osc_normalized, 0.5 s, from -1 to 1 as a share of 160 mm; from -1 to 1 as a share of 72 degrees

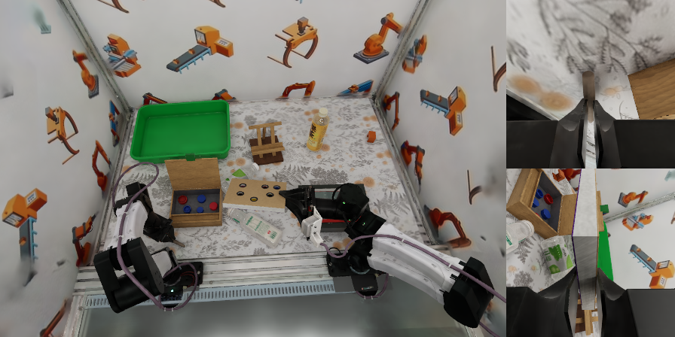R 159 -61 208, 17 98 -4, 45 -4 89, 17. L 118 321 21, 1 0 -100, 87 -50 1, 6. Camera -193 27 950, 52 -1 -85, -5 -100 -2

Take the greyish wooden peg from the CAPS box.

[0.000, 0.000, 0.000, 0.000, 0.000, 0.000, 1.00, -0.006, 0.002, -0.013, 0.000, 0.005, -0.001, 0.59]
